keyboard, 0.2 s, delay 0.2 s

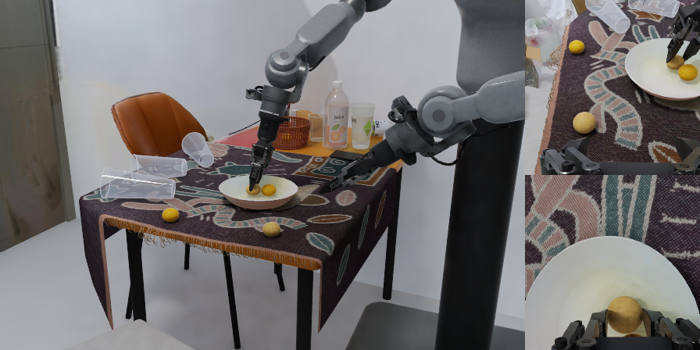R -23 462 1304, -25 95 -19, 21 24 95, 37. L 144 381 1080, -68 61 40, 51 0 86, 89. Camera 493, 0 31 95, 100 0 0

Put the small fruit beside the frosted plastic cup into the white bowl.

R> d1 f1 z15
